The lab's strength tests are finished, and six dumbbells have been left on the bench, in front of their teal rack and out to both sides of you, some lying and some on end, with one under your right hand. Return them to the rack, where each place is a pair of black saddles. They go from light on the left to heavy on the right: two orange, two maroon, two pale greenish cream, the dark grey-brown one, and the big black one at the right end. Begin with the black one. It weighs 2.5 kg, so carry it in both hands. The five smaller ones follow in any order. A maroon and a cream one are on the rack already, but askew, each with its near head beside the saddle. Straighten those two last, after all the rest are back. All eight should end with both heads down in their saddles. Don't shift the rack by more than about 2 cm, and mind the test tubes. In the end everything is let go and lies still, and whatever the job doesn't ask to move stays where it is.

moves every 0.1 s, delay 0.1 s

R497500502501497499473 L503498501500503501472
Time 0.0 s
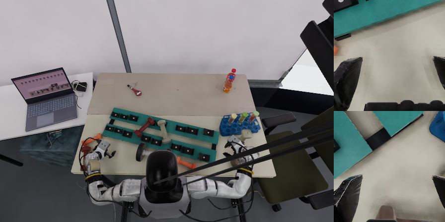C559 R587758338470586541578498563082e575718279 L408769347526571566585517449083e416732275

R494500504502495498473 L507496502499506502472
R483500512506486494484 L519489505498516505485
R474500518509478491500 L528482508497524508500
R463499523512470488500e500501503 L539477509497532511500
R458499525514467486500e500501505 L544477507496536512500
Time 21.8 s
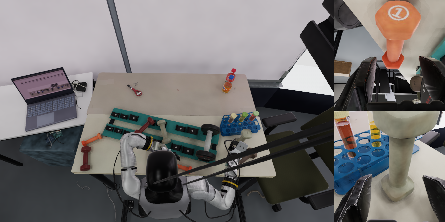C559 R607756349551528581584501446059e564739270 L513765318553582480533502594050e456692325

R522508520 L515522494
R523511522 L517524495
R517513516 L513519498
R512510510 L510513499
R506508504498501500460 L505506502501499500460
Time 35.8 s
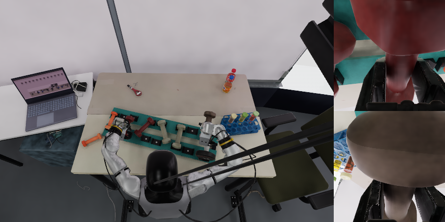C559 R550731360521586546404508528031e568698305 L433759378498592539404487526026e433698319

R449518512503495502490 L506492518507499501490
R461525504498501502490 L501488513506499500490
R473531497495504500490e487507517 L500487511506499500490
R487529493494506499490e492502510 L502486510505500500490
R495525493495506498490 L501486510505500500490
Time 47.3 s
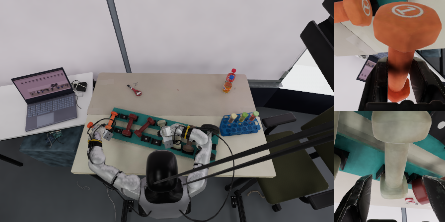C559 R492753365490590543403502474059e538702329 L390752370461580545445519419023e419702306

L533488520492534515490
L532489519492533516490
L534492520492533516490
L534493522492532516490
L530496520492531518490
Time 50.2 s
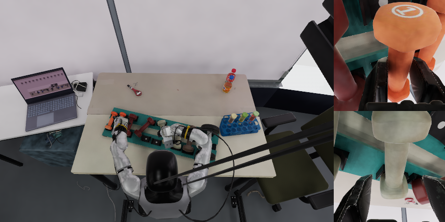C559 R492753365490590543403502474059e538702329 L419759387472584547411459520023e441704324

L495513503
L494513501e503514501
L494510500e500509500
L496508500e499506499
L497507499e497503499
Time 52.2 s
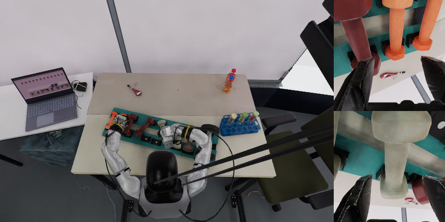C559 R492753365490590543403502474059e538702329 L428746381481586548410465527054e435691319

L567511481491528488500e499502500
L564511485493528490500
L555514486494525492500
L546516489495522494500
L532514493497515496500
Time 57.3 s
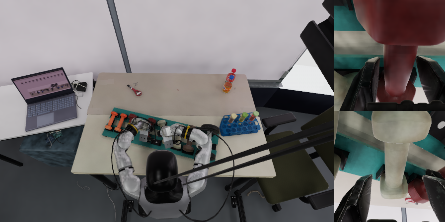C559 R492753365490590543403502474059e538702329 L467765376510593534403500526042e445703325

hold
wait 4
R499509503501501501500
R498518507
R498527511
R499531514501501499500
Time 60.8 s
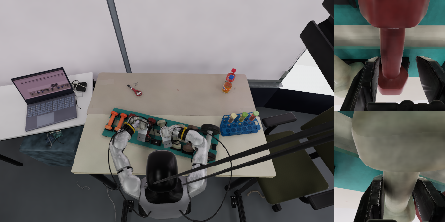C559 R491764370490589545403502476031e534708329 L465759374509593535404500527042e441699324

R494470507503514503490 L458475488498502498500
R487474508502527505490 L453486493499501501500
R484479507500535505490 L457490496500500502500
R482485506499535506490 L472495497
R487487507499532505490 L481497499
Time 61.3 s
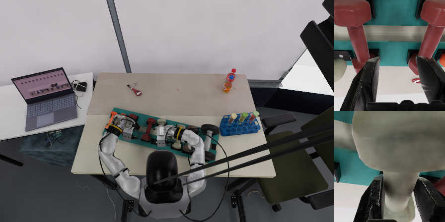C559 R487759369502590544400501503031e528708330 L447746370511593534404502527042e431691316

R493491509501522503490 L490500499
R497496510502513502490 L494501500
R498500507503505501490 L496501500
R499503506503503500490 L497501500
R501503506503502500490 L497501500
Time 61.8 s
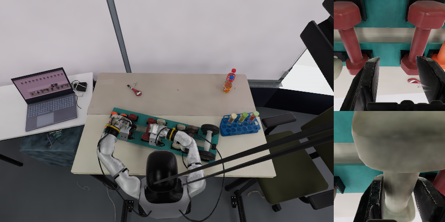C559 R484760370510591539403499526031e520710329 L444745370511594534404501527042e430691315

R501502506504501499490 L498501500
R501498507504501499490
R501496507504500499490
R501500503502500499517
R501506499500499499517
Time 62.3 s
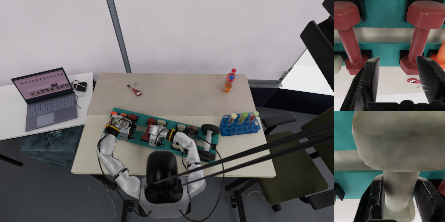C559 R484763370511591539404499528031e519712329 L444745370510594534404501527042e430691315

R502505499500499499515
R502505498
R502504499e499497500
R502503499
R502502499
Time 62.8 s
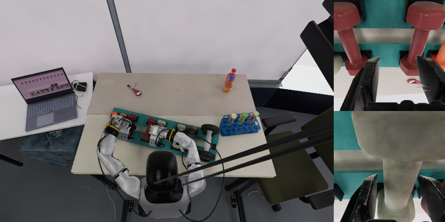C559 R484764370511591540404499527047e519712329 L443746370510594533404501527042e430691315

R502502499
R501502500
hold
hold
hold
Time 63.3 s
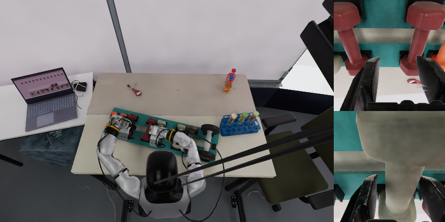C559 R484764370511591540404500527047e519711329 L443746370510594534404501527042e430691315

hold
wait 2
R499495498
R499490496
R497477490
R495465485
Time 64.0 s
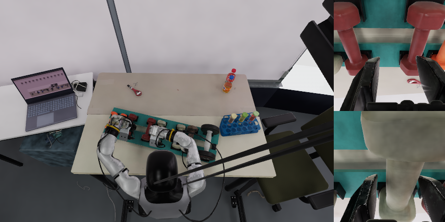C559 R484762370512591540404501527047e520710329 L443746370510594534404501527042e430691315

R494460484
R493461483
R495472488e502476499
R496481492e501478498
R500495495
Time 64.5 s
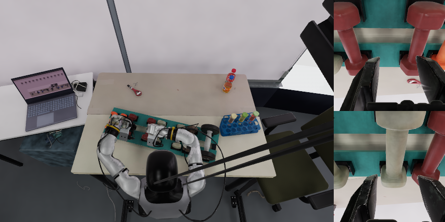C559 R482746364511590542404500526047e522701330 L443746370510594534404501527042e430691315

R502502497
R502501500
hold
hold
hold
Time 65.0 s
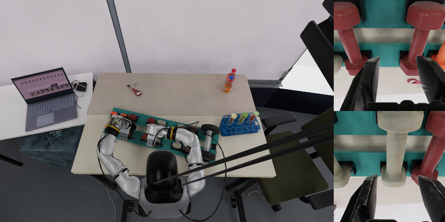C559 R482746363512591540404501526047e522698329 L443746370510594534404501527042e430691315

hold
hold
hold
hold
hold
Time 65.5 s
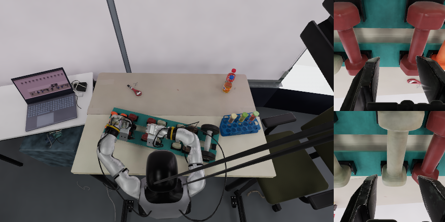C559 R483746363512591540404501527047e522698329 L443746370510594534404501527042e430691315

hold
hold
hold
hold
hold
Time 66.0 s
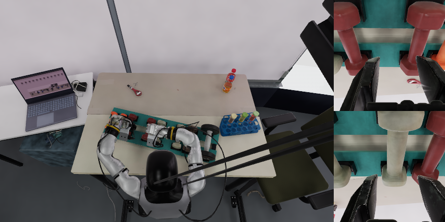C559 R483746363512591540404500527047e522699329 L443746370510594534404501527042e430691315

done
